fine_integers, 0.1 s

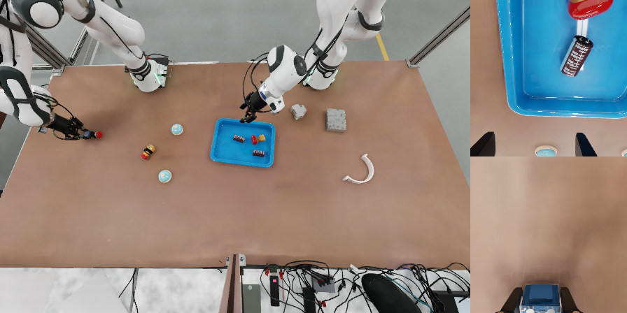R 363 -829 24, -1 27 -96, -100 -5 -1, 37. L 331 47 172, 2 -55 -84, 100 -3 4, 75. Camera 816 24 948, -33 -1 -94, 0 100 -1
36264,-82914,2447,-21275,20256,2806,3681,33123,4656,17157,19231,18379,-5277,7519

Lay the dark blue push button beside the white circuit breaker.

36269,-82886,5036,-21280,20249,2828,4,34963,1300,16354,18558,18928,-5792,7444
